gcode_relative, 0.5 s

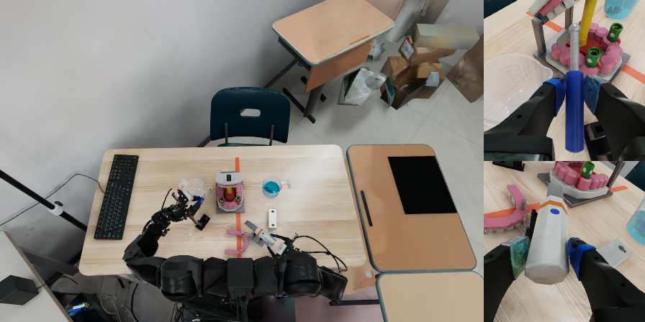R 198 -124 69, 66 72 -20, 75 -61 27, 32. L 352 156 125, 58 -70 -41, -77 -64 1, 16. Camera -113 7 1295, 49 -2 -87, -2 -100 1

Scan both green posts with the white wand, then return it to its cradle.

T1 G91 G1 X19.3 Y31.8 Z27.2 A-12.1 B0.5 C2.9 S0.0
T2 G91 G1 X0.0 Y0.0 Z0.0 A0.0 B0.0 C0.0 S0.0
